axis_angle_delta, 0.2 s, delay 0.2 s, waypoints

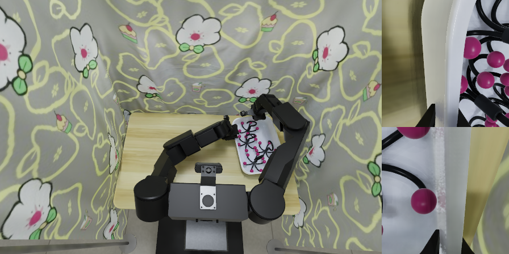R 561 -317 56, 8 -8 -99, 99 14 7, 12. L 425 -185 58, 3 -55 -83, 13 -82 55, 14. Camera -122 45 1209, 46 3 -89, 4 -100 -1

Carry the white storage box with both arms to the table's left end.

right position: 0.0 0.3 4.1; rotation: 0.91 -0.34 -0.22 0.5; gripper: 0.0
left position: 0.1 0.4 5.1; rotation: -0.61 -0.16 -0.77 1.2; gripper: 0.0
